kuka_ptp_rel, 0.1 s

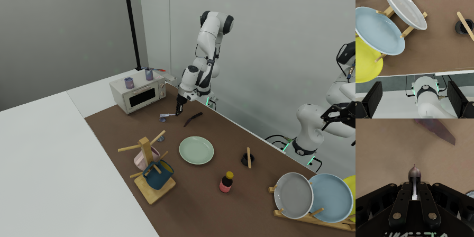R joints -4 -15 25 -157 -13 153 -109, 421 -286 54, 24 -13 -96, 62 78 5, 7. L joints 1 -46 2 -130 1 86 11, 297 459 351, 0 0 -100, -8 -100 0, 87. Camera 993 370 787, -49 -56 -66, -75 66 0

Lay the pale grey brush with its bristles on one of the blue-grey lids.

R: PTP_REL {A1 -0.77, A2 1.16, A3 0.75, A4 0.15, A5 -1.66, A6 0.24, A7 1.72}
R: GRIP(0.4)
